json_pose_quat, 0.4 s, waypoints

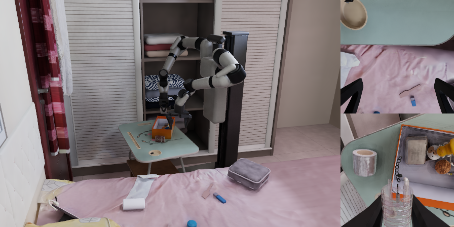R 250 -260 125, -2 -4 -100, 31 95 -5, 32. L 318 190 178, 4 3 -100, -100 -1 -4, 89. Camera 927 1695 851, -33 -88 -34, -94 35 0
{"right": {"position": [0.250, -0.260, 0.125], "rotation": [0.006, -0.157, -0.987, 0.023], "gripper": 0.032}, "left": {"position": [0.318, 0.190, 0.178], "rotation": [0.023, -0.710, 0.703, -0.006], "gripper": 0.089}}

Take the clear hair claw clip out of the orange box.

{"right": {"position": [0.261, -0.289, 0.146], "rotation": [0.001, -0.175, -0.984, 0.022], "gripper": 0.000}}
